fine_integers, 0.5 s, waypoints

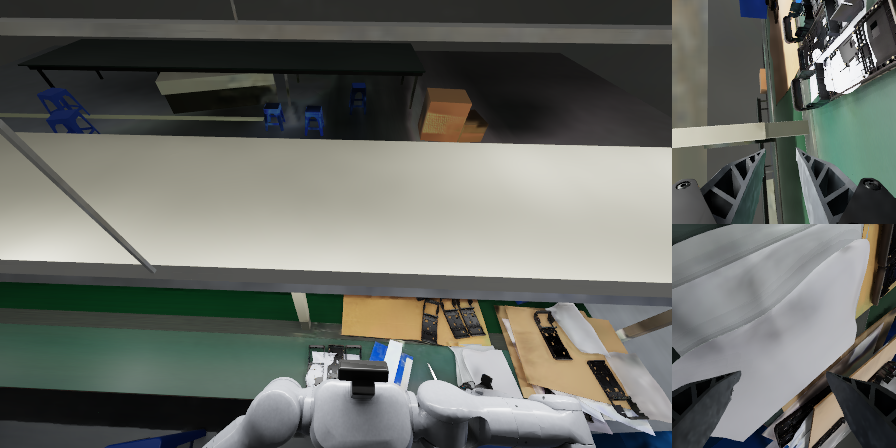R 143 -570 82, 37 -56 -74, 78 -24 57, 67. L 98 276 137, 89 -40 -21, -19 9 -98, 24. Camera -58 56 1340, 65 2 -76, 4 -100 0
14275,-56994,8211,20304,12878,111,6725,9818,27586,13679,-10926,16961,-13676,2384

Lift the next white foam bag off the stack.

4683,-53488,7875,19867,7763,3358,6825,9809,27573,13667,-10912,16960,-13676,2426
